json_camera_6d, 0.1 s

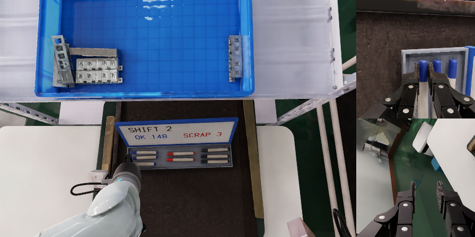R 96 308 427, -93 20 29, 24 -24 94, 23. L -165 163 778, -16 -1 99, -5 -100 -1, 10. Camera 871, -5 -22 -97
{"right": {"position": [0.096, 0.308, 0.427], "rotation": [-0.260, -0.949, -0.178, 0.243, -0.243, 0.939], "gripper": 0.023}, "left": {"position": [-0.165, 0.163, 0.778], "rotation": [-0.985, 0.051, -0.162, -0.049, -0.999, -0.014], "gripper": 0.010}}

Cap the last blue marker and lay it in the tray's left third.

{"right": {"position": [0.096, 0.307, 0.426], "rotation": [-0.260, -0.949, -0.180, 0.243, -0.245, 0.939], "gripper": 0.024}, "left": {"position": [-0.165, 0.165, 0.784], "rotation": [-0.985, 0.049, -0.164, -0.048, -0.999, -0.012], "gripper": 0.000}}
